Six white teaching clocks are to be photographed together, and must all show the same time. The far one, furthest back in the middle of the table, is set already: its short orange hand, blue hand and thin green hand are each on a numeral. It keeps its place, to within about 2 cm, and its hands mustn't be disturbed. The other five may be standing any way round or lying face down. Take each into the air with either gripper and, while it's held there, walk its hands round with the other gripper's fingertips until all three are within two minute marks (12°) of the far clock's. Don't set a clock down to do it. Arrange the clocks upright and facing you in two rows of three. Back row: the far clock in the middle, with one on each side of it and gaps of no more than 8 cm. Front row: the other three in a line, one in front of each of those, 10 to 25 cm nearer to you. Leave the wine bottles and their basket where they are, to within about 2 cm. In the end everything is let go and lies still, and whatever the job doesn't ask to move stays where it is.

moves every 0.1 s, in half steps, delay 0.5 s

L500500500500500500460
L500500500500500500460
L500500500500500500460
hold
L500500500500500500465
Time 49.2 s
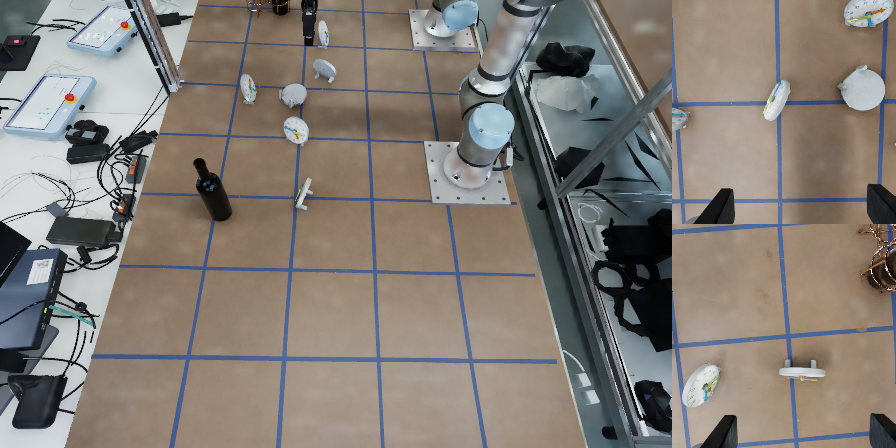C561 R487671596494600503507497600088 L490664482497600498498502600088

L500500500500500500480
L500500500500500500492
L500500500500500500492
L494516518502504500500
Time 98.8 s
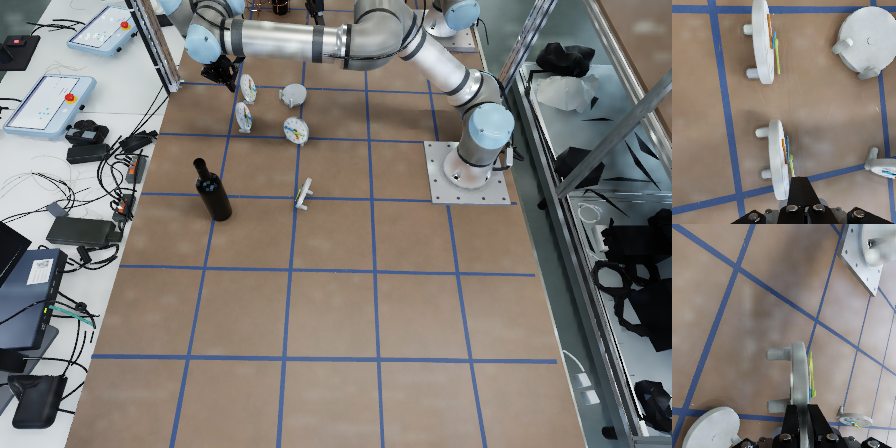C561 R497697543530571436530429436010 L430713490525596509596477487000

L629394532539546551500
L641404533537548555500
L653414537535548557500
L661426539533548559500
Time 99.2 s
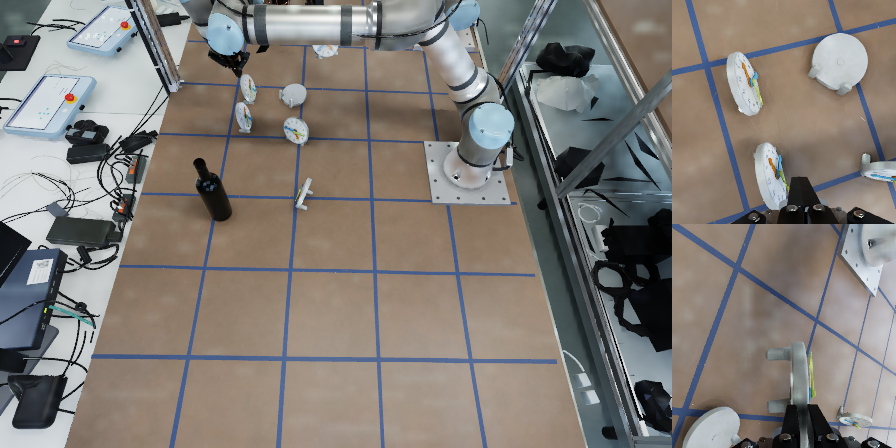C561 R497697543530571436530429436010 L440698494512596525594497467000

L667438539529548561500
L669450541527546562500
L667462541523544562500
L661474541521542560500
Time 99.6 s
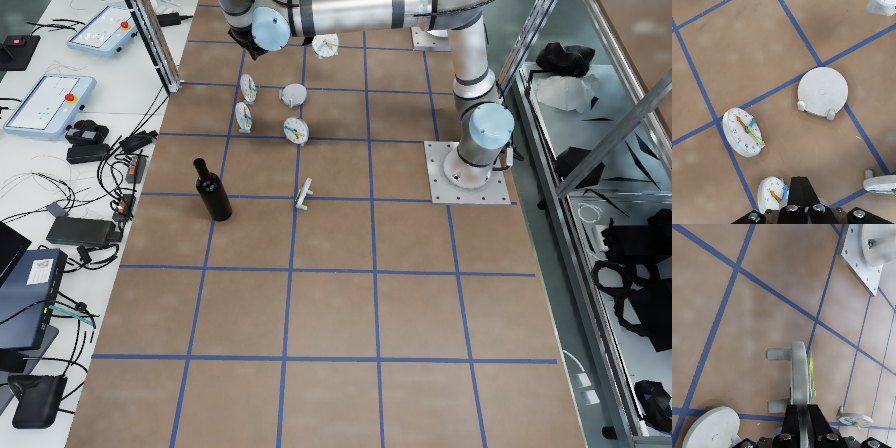C561 R497697543530571436530429436010 L454687497499593538586520453000

L653484539517538556500
L641494537515534552500
L625500534511530546500
L607504530509524540500
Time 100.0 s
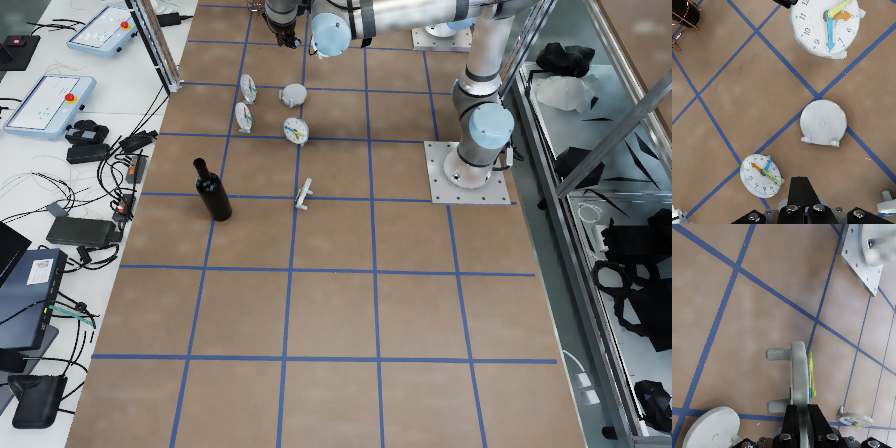C561 R497697543530571436530429436010 L474679502486585551567546442000

L586506524507520532500
L562506517504514524500
L540504511502508516500
L522502506502504508500
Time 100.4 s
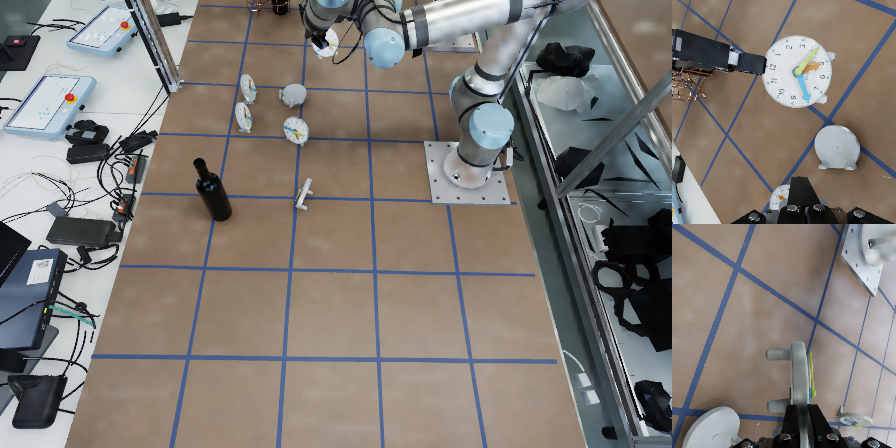C561 R497697543530571436530429436010 L492677506476576560545563437000

L510500504
L504500502
hold
hold
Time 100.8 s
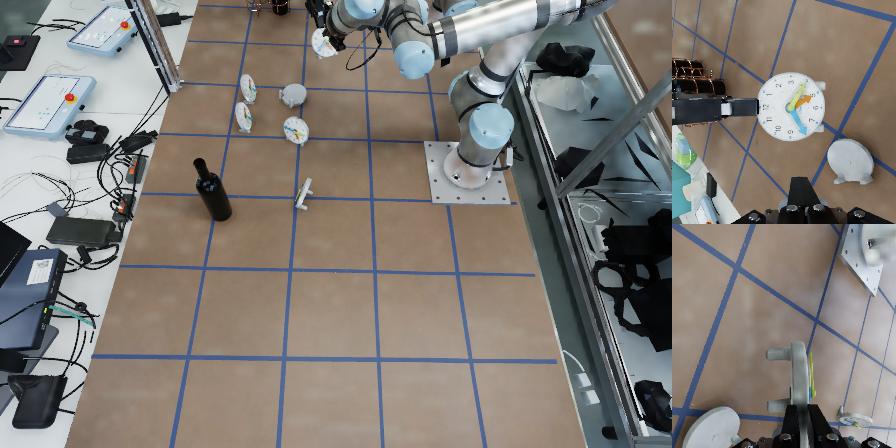C561 R497697543530571436530429436010 L502678509471571564531570436000

hold
hold
L494508506
L480530522
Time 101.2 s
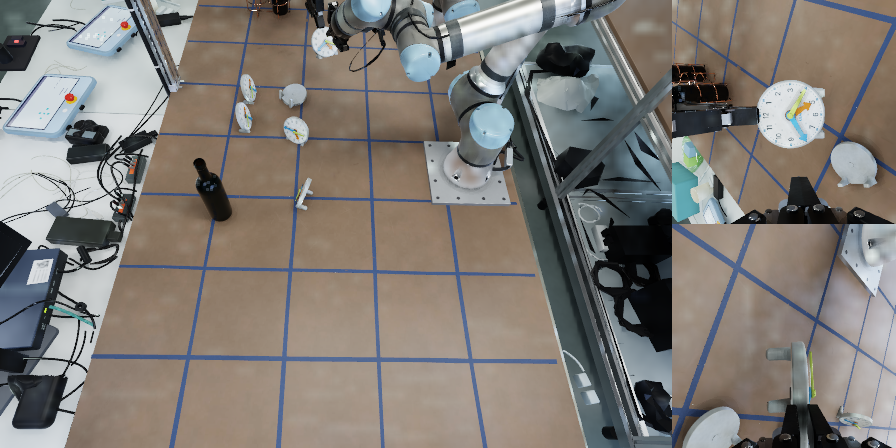C561 R497697543530571436530429436010 L503678510470571564530571436000

L465560549
L455590577
L452610597
L458614605
L470598593
L483570566
L491544542
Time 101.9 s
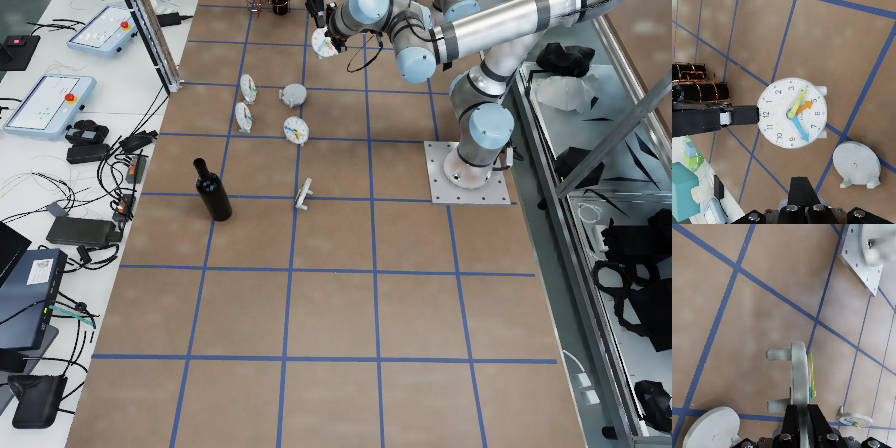C561 R497697543530571436530429436010 L500684514470571564530571436000

L496524522
L498514510
L500508506
L500506502
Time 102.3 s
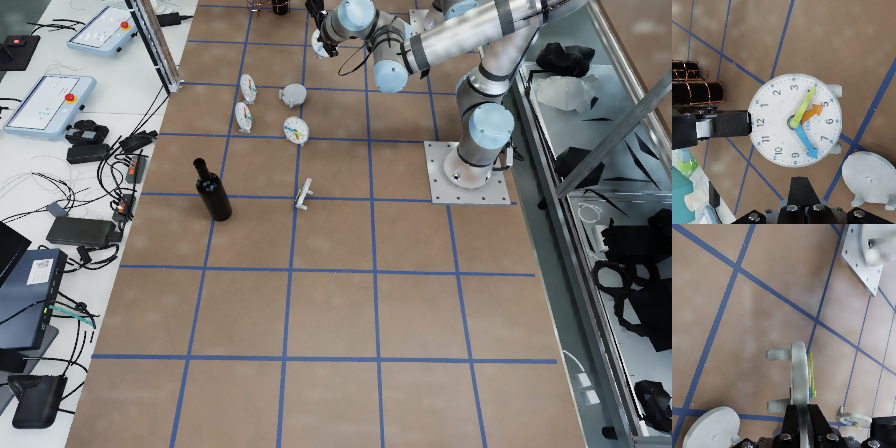C561 R497697544530571436530429436010 L495695524470571564530571436000

L500504502
hold
hold
hold
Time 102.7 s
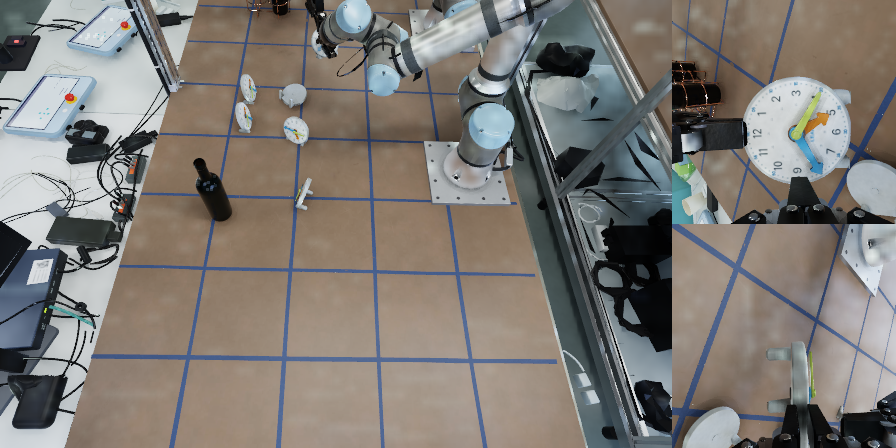C561 R497697544530571436530429436010 L495697527470570564530571436000

hold
hold
L508508500
L516518502
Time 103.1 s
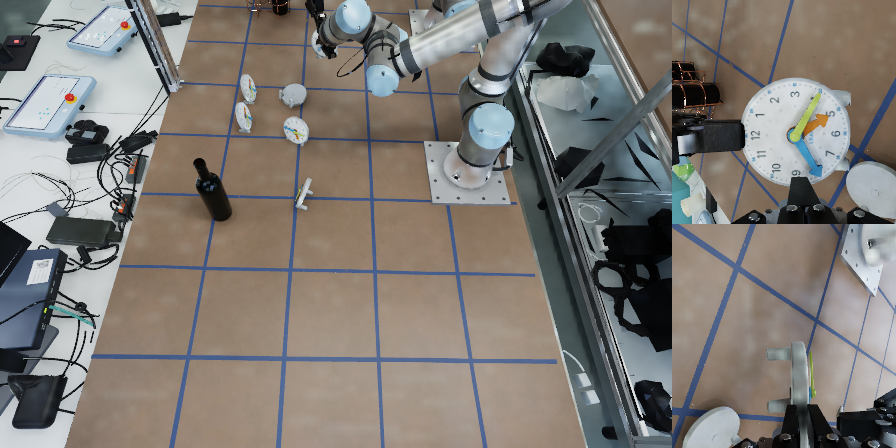C561 R497697544530571436530429436010 L495698527470571564530571436000

L522526504
L526532504
L530536505498500500500
L530538505
L528536503
L520532506
L512526508
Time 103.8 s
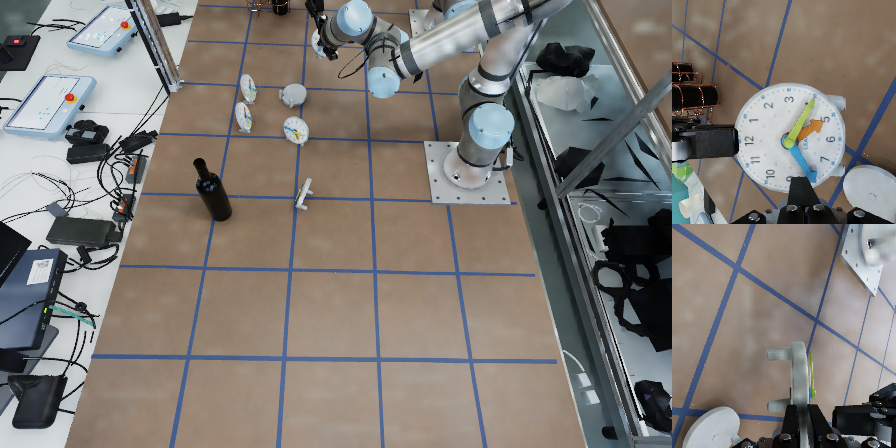C561 R497697543530571436530429436010 L497700527470571564530571436000

L504522512
L498520514
L498516512
L498512510
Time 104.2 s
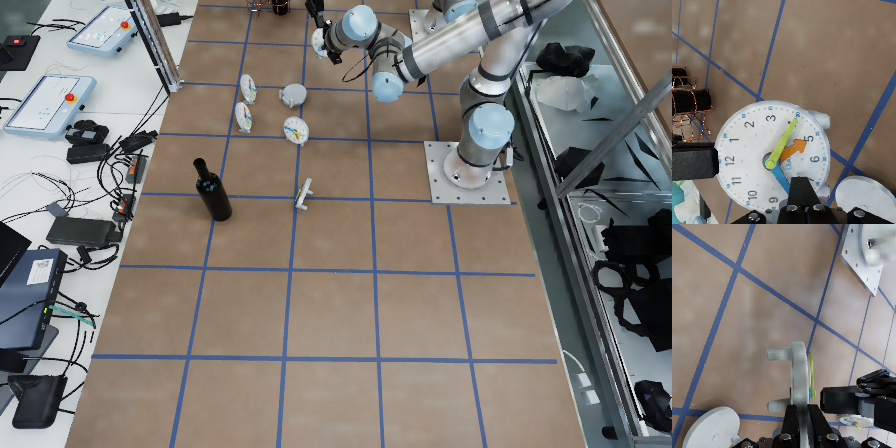C561 R497697543530571436530429436010 L500704528470571564530570436000

L506508510
L514504512
L522500514
L526498518
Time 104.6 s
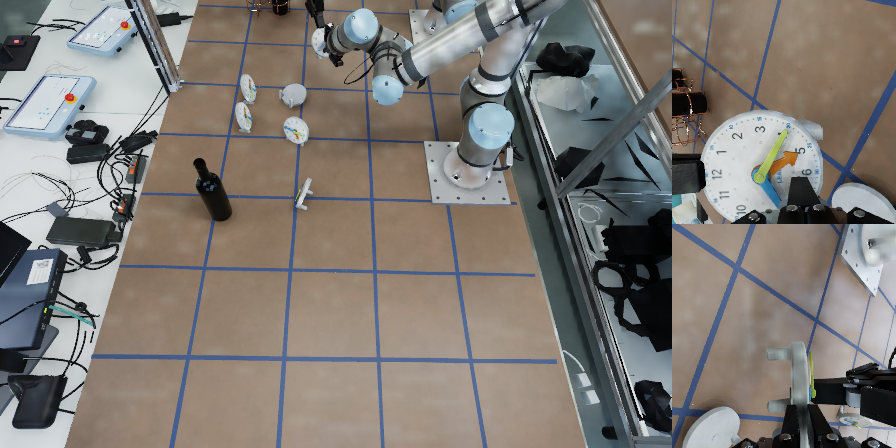C561 R497697543530571436530429436010 L501707529470571564530570436000

L528492521
L526488524
L522484526
L519482528
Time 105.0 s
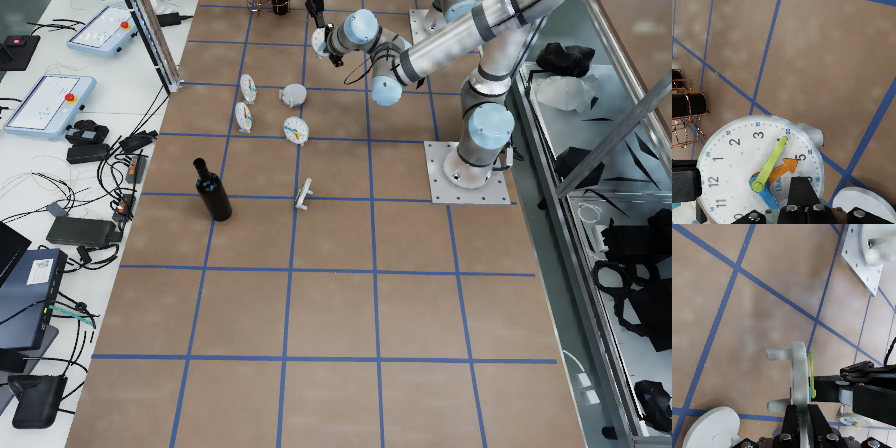C561 R497697544530571436530429436010 L502708531471571564531570436000

L515480528
L511476530
L504478526
L502480520
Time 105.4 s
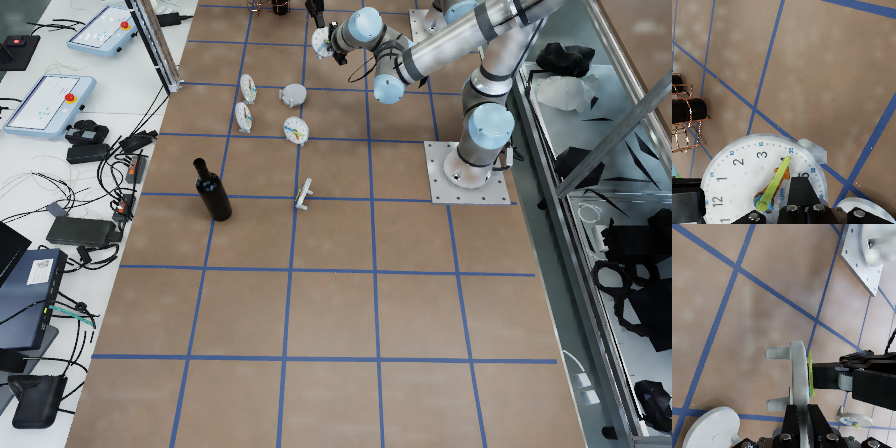C561 R497697544530571436530429436010 L505707533471571564531570435000

L500484514
L500488510
L502490506
L504492502
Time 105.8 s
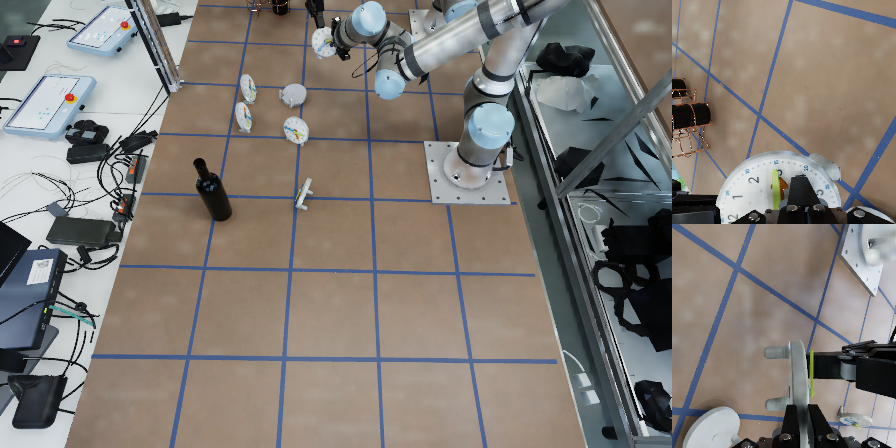C561 R497697544530571436530429436010 L506705537471571564531570435000

L506486492
L508480486
L496482480
L484486478
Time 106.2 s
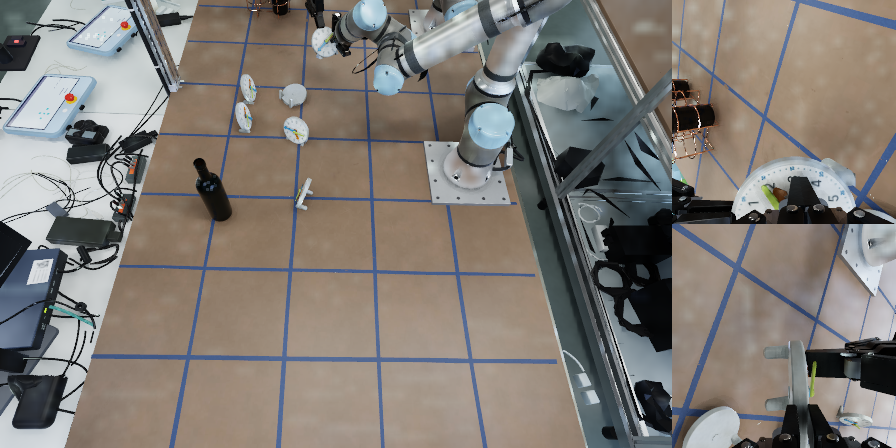C561 R497697544530571436530429436010 L506703538471571564531570435000

L472490479
L462492479
L458494481
L464498485
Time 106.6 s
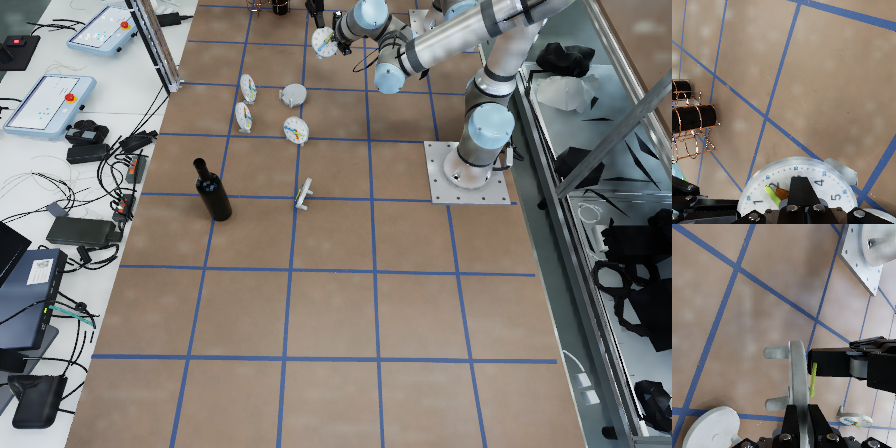C561 R497697544530571436530429436010 L507702537471571564530570435000

L464498485
L462498485
L458498483
L456498481
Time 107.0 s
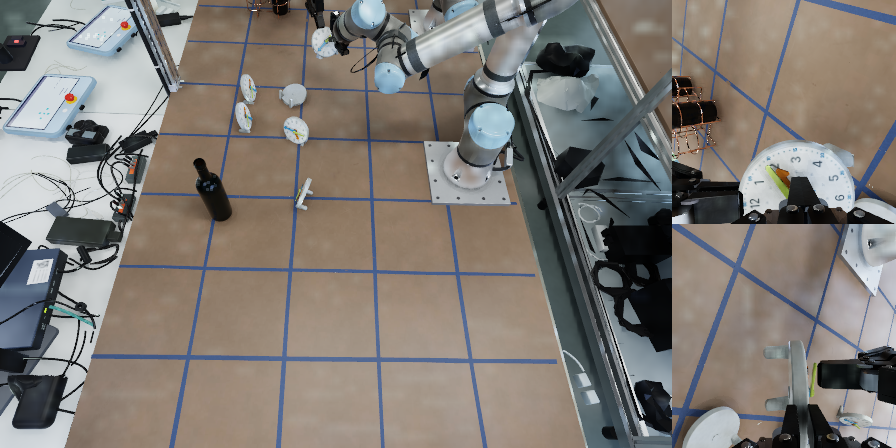C561 R497697544530571436530429436010 L504701535471571564530570435000

L454498481
L464498485
L472500493
L482504498
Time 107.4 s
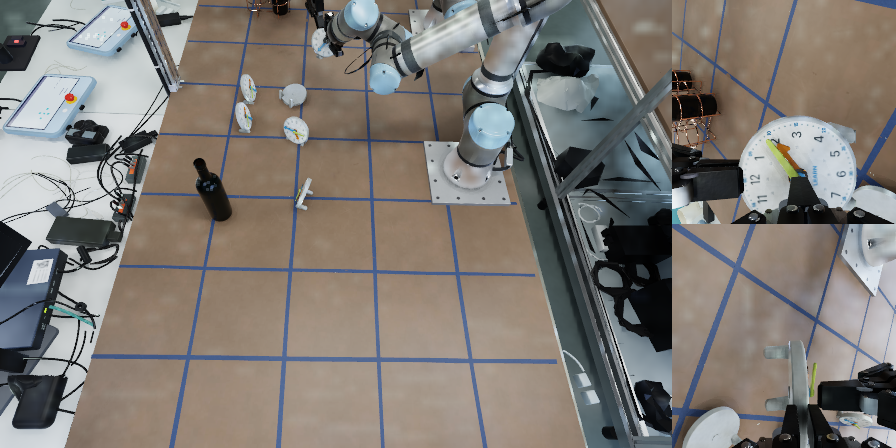C561 R497697544530571436530429436010 L499701533471571564530570435000

L488508504
L490512508
L492510508
L496508508
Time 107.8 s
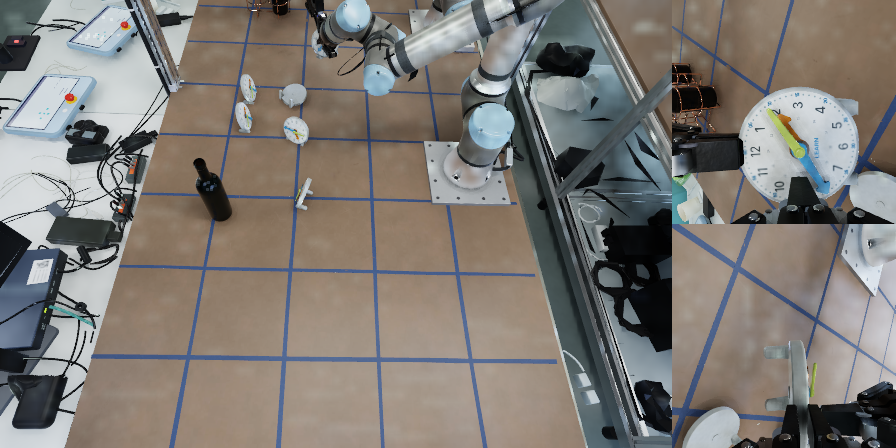C561 R497697544530571436530429436010 L494701531471571564530570435000

L502512500
L506514494
L512520488
L518524484
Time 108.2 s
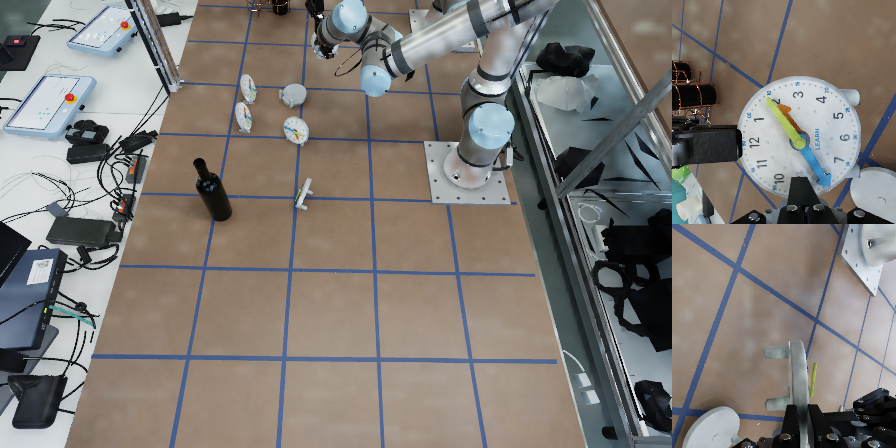C561 R497697544530571436530429436010 L493702531471571564531570435000

L522524484
L524522486
L520516490
L520512492
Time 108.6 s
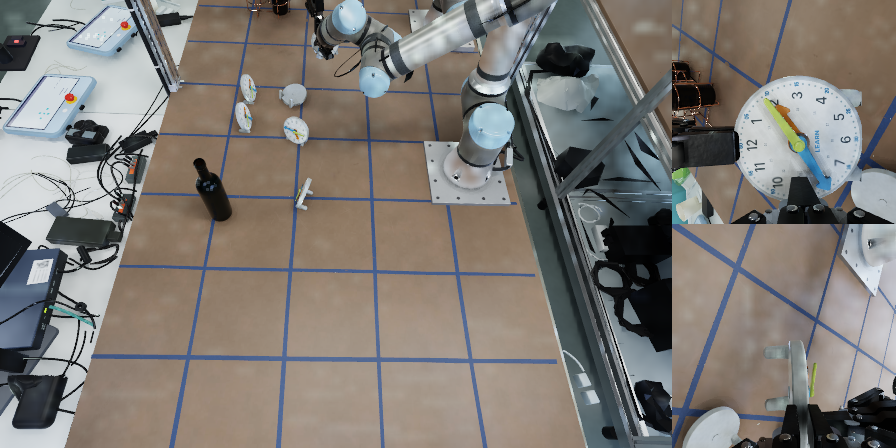C561 R497697544530571436530429436010 L494703531471571564531570435000

L520510496
L522508498
L522506500
L520504502
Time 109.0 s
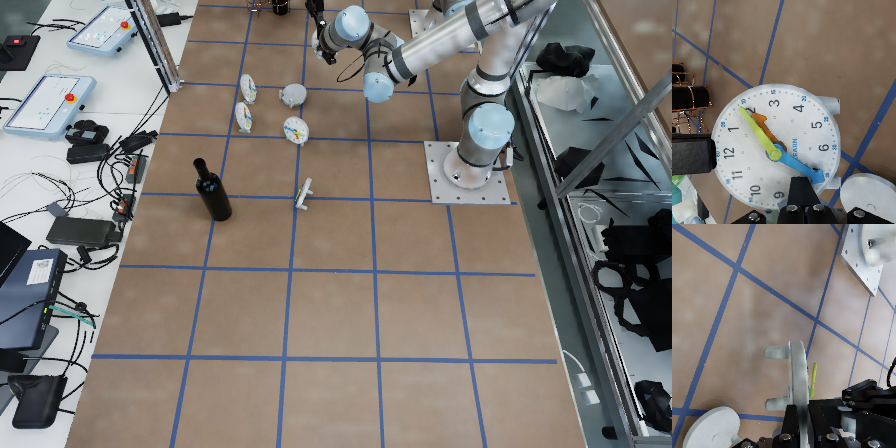C561 R497697544530571436530429436010 L496706530471571564531570435000

L520502502
L518502504
L514502504
L514500504
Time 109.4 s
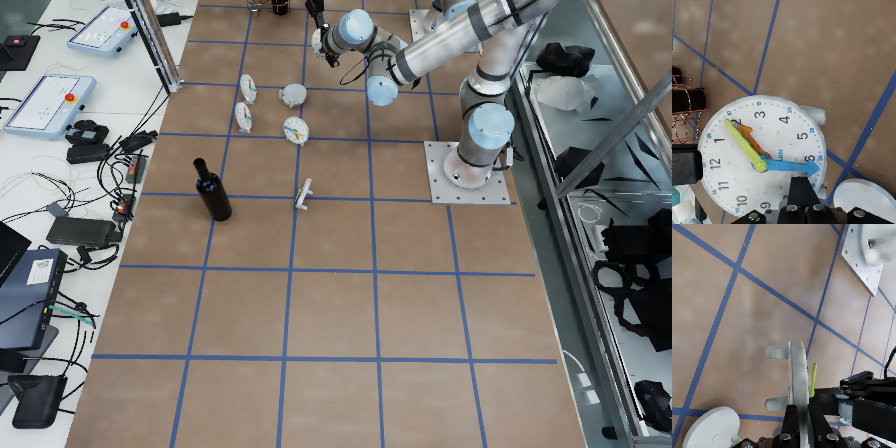C561 R497697544530571436530429436010 L498708529471571564531570435000

L512500504
L510500504
L508498502
L508498502
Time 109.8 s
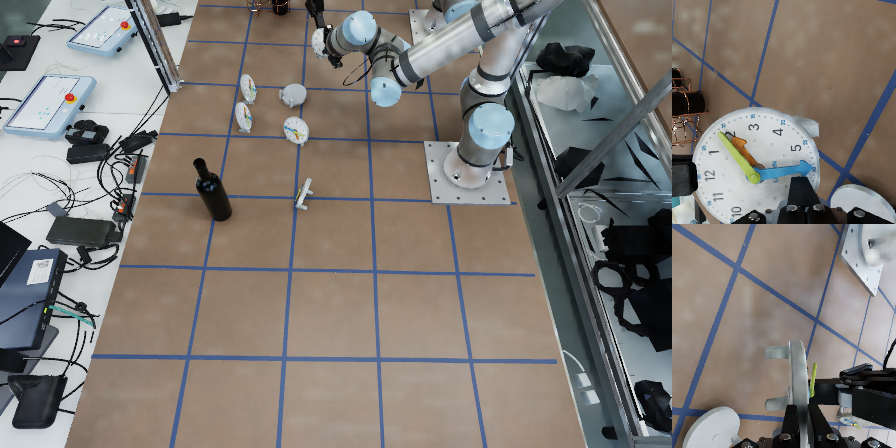C561 R497697544530571436530429436010 L501708529471571564531570435000

L506498500
L504496498
L502496496
L504490492
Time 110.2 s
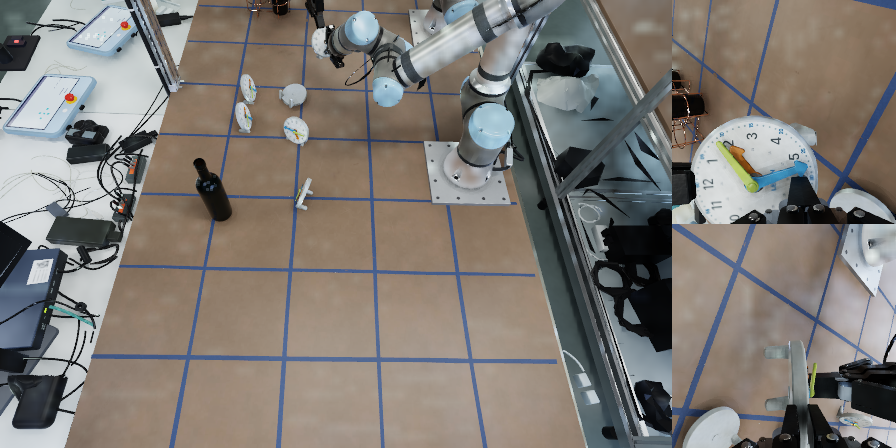C561 R497697544530571436530429436010 L502708530471571564531570435000

L506486486
L506486488
L504490490
L502494494
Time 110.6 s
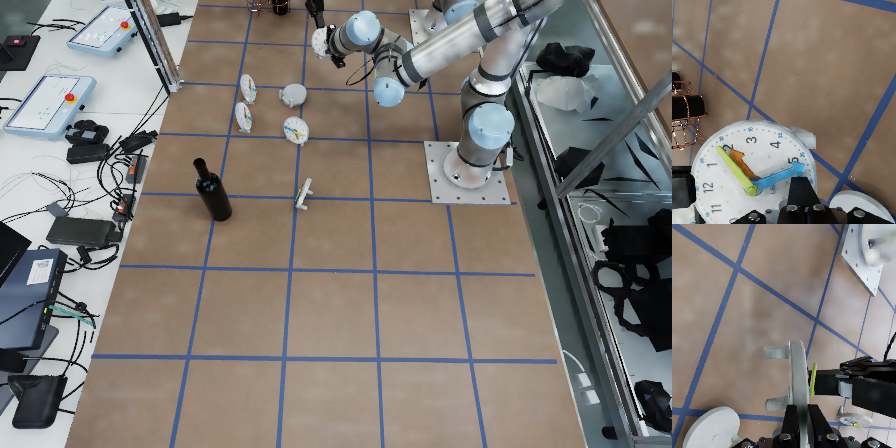C561 R497697544530571436530429436010 L502708530471571564530570435000

L502496496
hold
hold
L506492508
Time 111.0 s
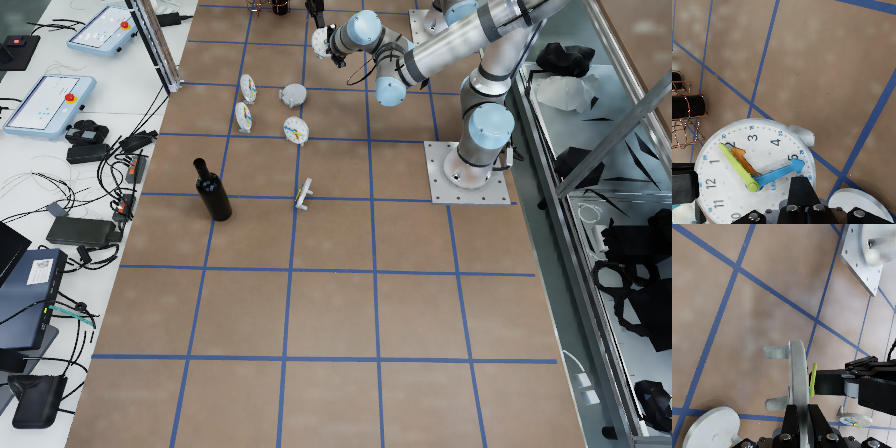C561 R497697544530571436530429436010 L503707529471571564531570435000

L512488518
L516484526
L521480532
L523478536
L523476538
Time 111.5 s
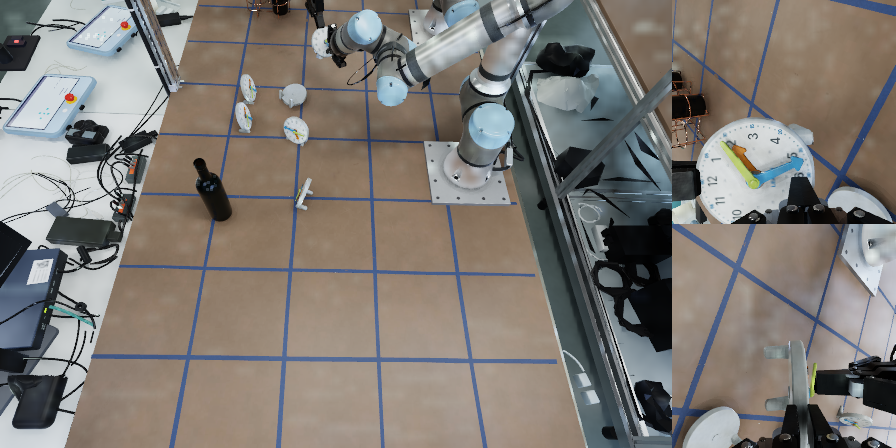C561 R497697544530571436530429436010 L503706528471571564530570435000

L523474538
L521476536
L515484530
L506492524
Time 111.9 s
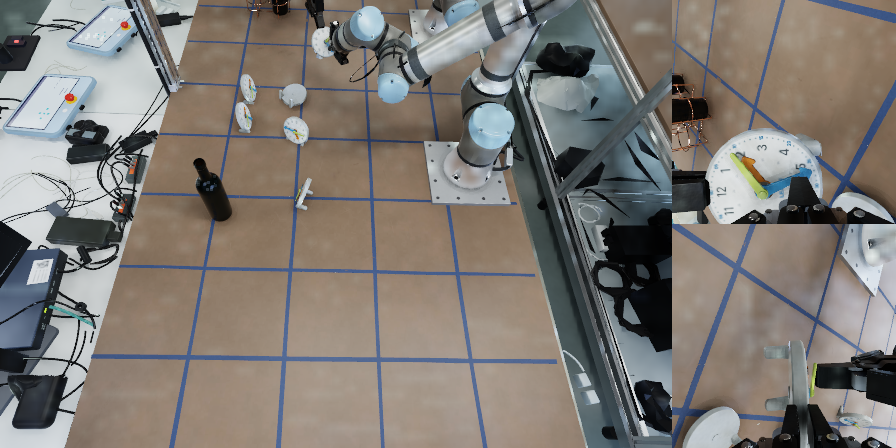C561 R497697544530571436530429436010 L505705531471571564531570436000

L500500518
L496504516
L494506512
L494506510
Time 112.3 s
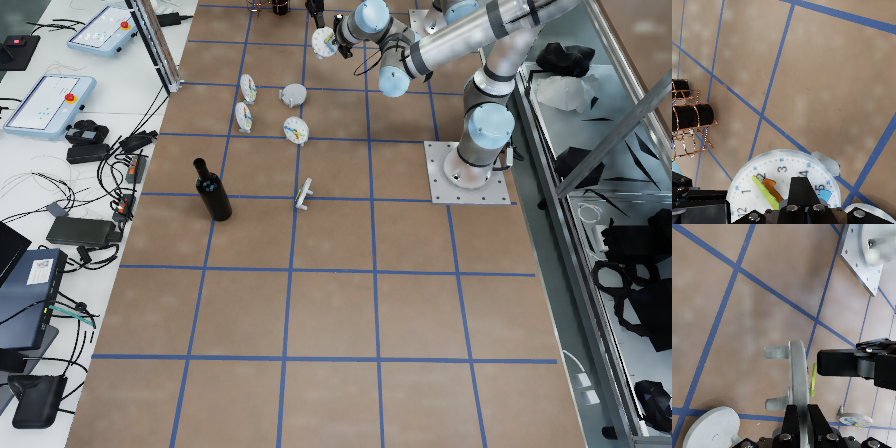C561 R497697544530571436530429436010 L508702536471571564531570435000

L488500508
L482494506
L478488510
L478482512
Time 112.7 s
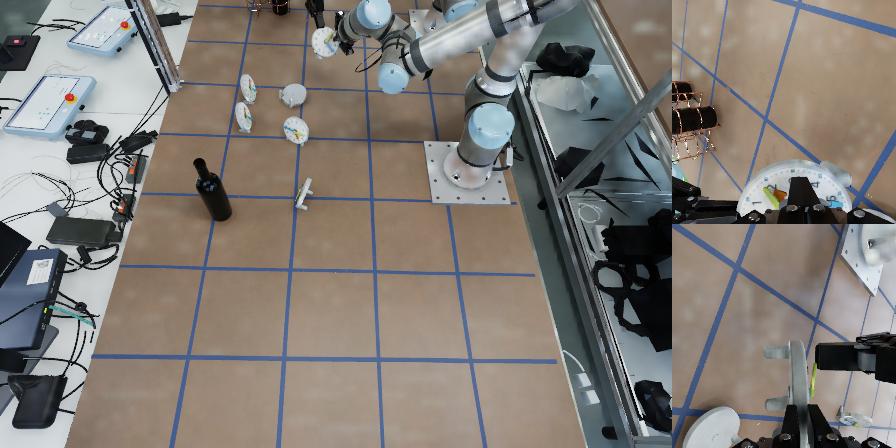C561 R497697544530571436530429436010 L508702537471571564530570436000

L476480514
L474480514
L470482511
L468484509
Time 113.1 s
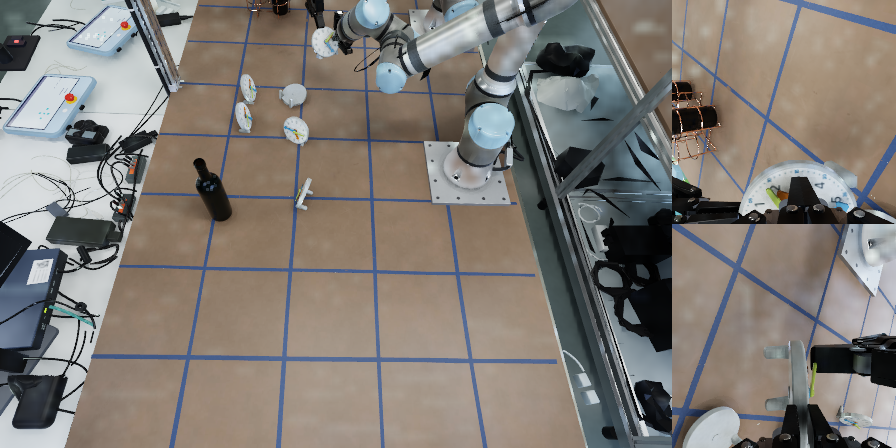C561 R497697544530571436530429436010 L507702538470571564530570436000

L466486503
L464488501
L464494495
L464498489
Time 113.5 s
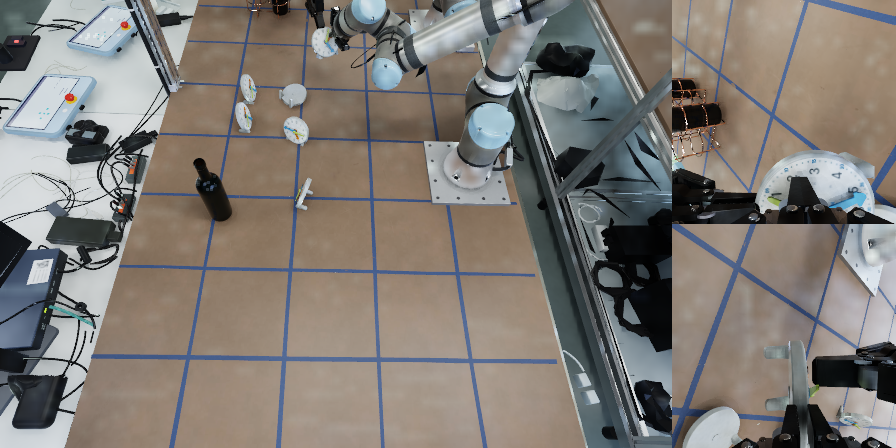C561 R497697544530571436530429436010 L504699540470571564530570436000

L466502485
L468506481
L472512477
L476514474
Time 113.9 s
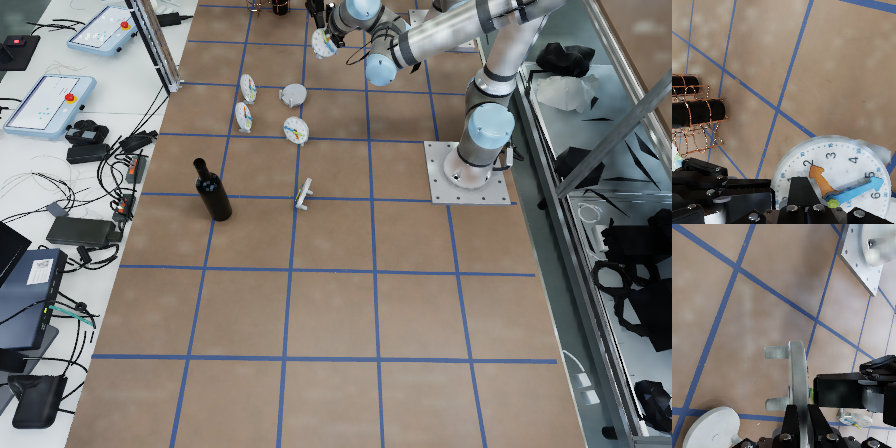C561 R497697544530571436530429436010 L500697540470571564530570436000

L482518474
L485522472
L487524472
L490524474
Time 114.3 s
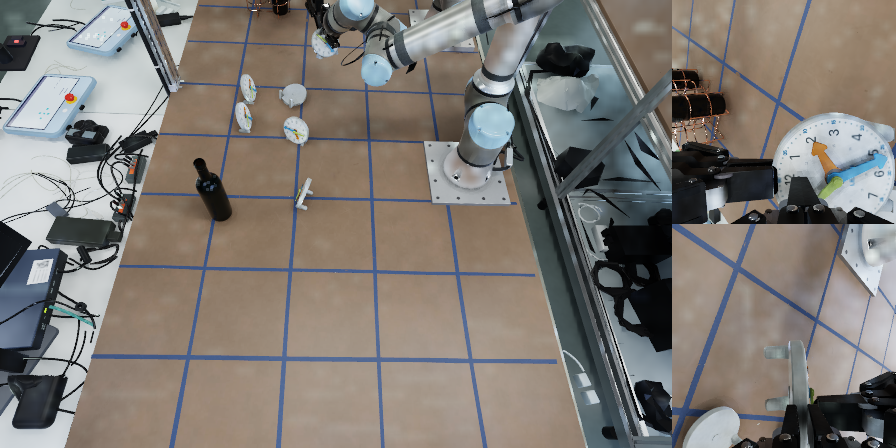C561 R497697544530571436530429436010 L497698538470571564530570436000

L492520478
L494516482
L496514486
L496512490
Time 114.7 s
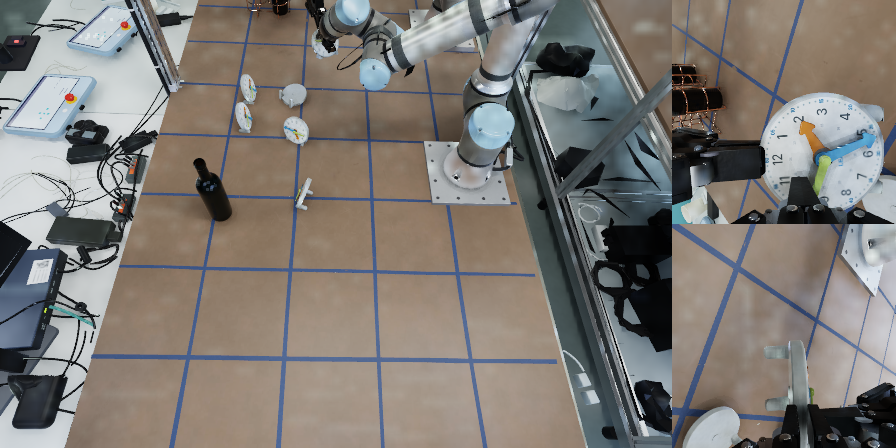C561 R497697544530571436530429436010 L494700535470571564530570436000

L498510492
L498506494
L498500496
L500494492
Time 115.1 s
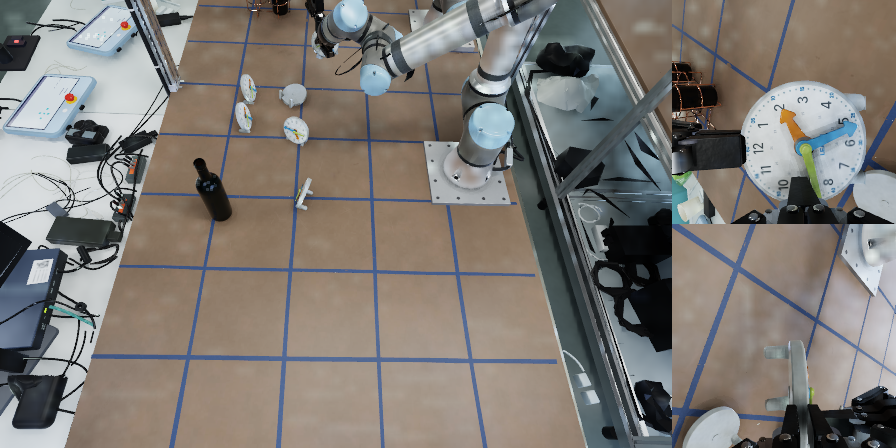C561 R497697544530571436530429436010 L494702532470571564530570436000

L502490490
L504480484
L506472480
L508468476
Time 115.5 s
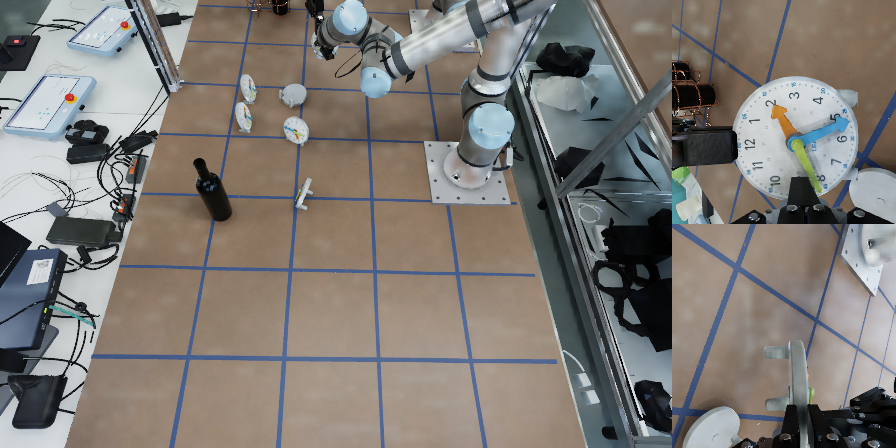C561 R497697544530571436530429436010 L493702531470571564530570436000

L508472480
L506478486
L502486492
L500492496
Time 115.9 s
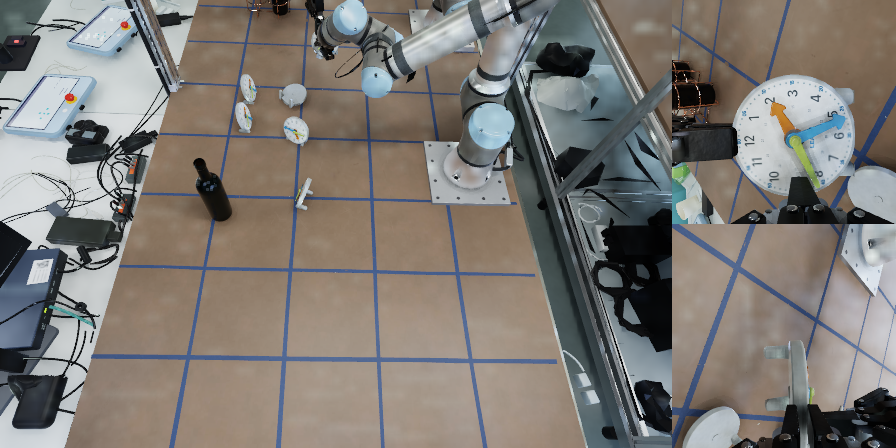C561 R497697544530571436530429436010 L494701529471571564530570436000

L500496498
hold
hold
hold
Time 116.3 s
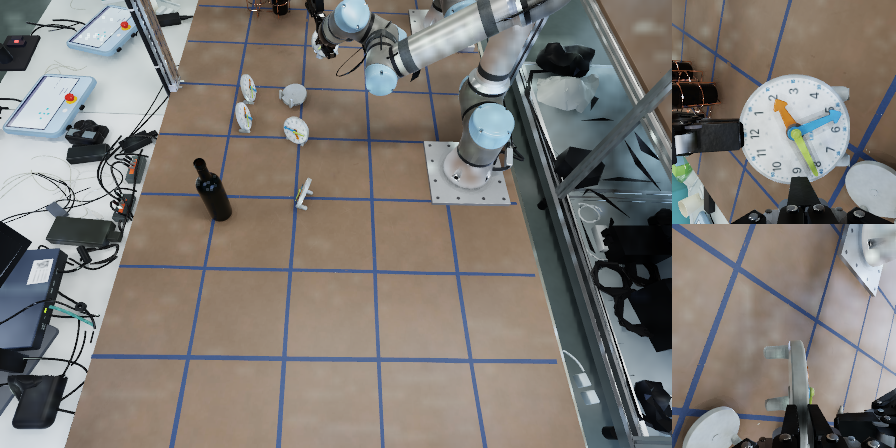C561 R497697544530571436530429436010 L495698527471571564530570436000

hold
hold
R494500500500498502490
R478504504502492506490
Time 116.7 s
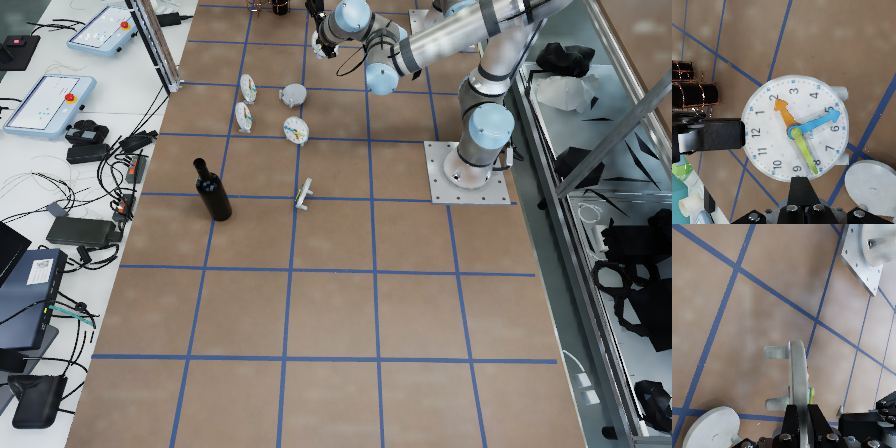C561 R497697544530571436530429436010 L495697527470571564530570436000

R452510509504484512490
R422518513508472518490
R392528520512462526490
R364538525517450532490
R342550527519440536490
R325560531521430538490
R315572531523424540490
R313580533523418538490
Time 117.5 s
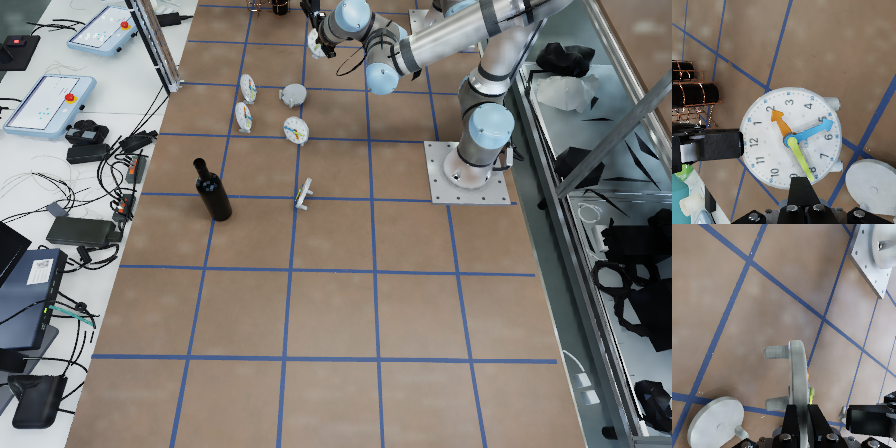C561 R490698545531574440538433437010 L495697527470571564530570436000

R317588533523416538490
R325592533523416534490
R339594531523418530490
R357592529522422526490
